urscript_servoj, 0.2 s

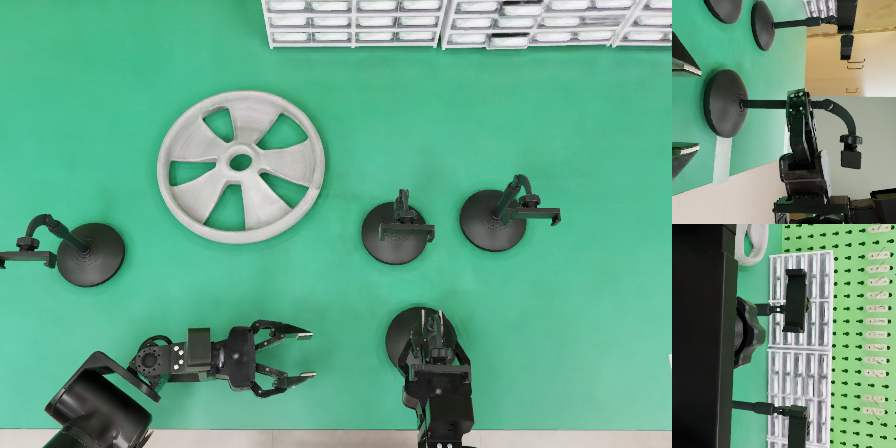R joints 6 -26 40 -112 -21 7 -44, 467 -104 137, 99 2 -17, 2 -100 1, 16. L joints -25 41 -60 -71 41 -24 -50, 422 70 86, 13 -98 -18, -99 -13 0, 49. Camera 296 13 947, 36 3 -93, 4 -100 -1
servoj([0.1073, -0.4485, 0.6901, -1.9469, -0.3744, 0.1273, -0.7616]) # right
rq_move(217) # right
servoj([-0.4337, 0.7152, -1.0437, -1.2340, 0.7092, -0.4181, -0.8767]) # left
rq_move(138) # left

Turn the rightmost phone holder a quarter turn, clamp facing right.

servoj([0.0892, -0.3204, 0.7870, -1.9121, -0.2794, 0.1715, -0.8217]) # right
rq_move(255) # right
rq_move(137) # left
